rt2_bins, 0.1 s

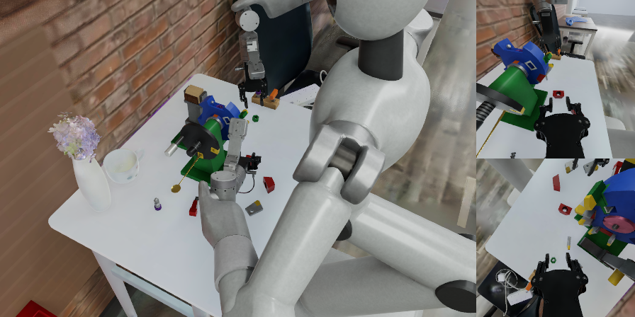R 377 -232 121, -26 27 -93, 77 63 -3, 43. L 291 -12 115, 22 -86 -45, -96 -28 7, 35. Camera -76 710 983, 32 -60 -73, -88 -47 0

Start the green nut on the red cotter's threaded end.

0 128 124 124 121 119 139 94 128 128 128 128 128 128 127
